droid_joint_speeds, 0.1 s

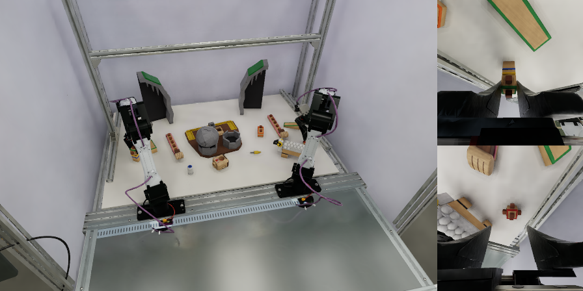R joints -33 92 68 -57 -13 -58, 254 -458 88, 24 13 -96, 45 -89 -1, 83. L joints 14 115 91 -68 1 46, 331 417 63, -4 -1 -100, -52 -86 3, 31. Camera -687 178 999, 72 -13 -69, -18 -98 0

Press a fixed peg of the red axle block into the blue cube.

[-0.01, 0.05, -0.06, 0.12, 0.01, 0.04, 0.00, 0.00, 0.00, 0.01, -0.01, 0.00, 0.00, 1.00]
